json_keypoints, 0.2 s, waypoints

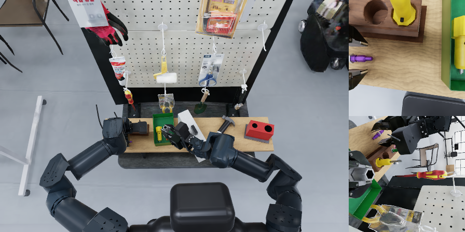R 465 104 275, 60 70 -38, 76 -65 1, 20. L 452 303 173, 0 0 -100, -100 -9 0, 38. Camera 15 48 1322, 44 1 -90, -1 -100 -2
{"right": {"points": [392.8, 19.9, 321.1, 449.7, 117.1, 275.0, 480.2, 91.0, 275.2]}, "left": {"points": [451.6, 302.7, 292.9, 423.1, 300.7, 172.8, 481.2, 305.8, 173.1]}}

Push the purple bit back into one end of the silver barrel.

{"right": {"points": [393.0, 19.8, 321.2, 457.5, 110.5, 275.1, 472.7, 97.5, 275.2]}, "left": {"points": [450.9, 300.8, 284.9, 422.5, 298.9, 164.8, 479.9, 303.8, 165.0]}}
